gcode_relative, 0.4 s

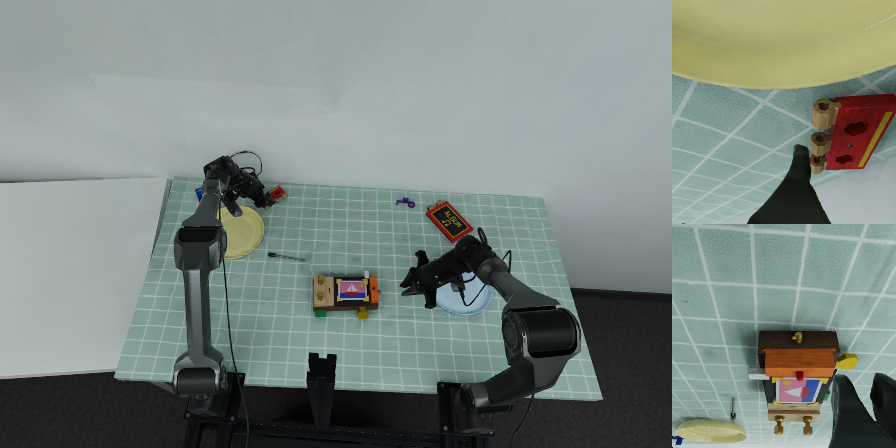R 251 -152 103, -6 49 -87, -99 -11 1, 15. L 559 263 37, 30 -38 -88, 80 60 1, 61. Camera -141 30 1025, 53 1 -85, 6 -100 3

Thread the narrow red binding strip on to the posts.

T1 G91 G1 X0.0 Y0.0 Z0.0 A0.0 B0.0 C0.0 S15.8
T2 G91 G1 X0.0 Y0.0 Z0.0 A0.2 B0.3 C0.0 S60.3
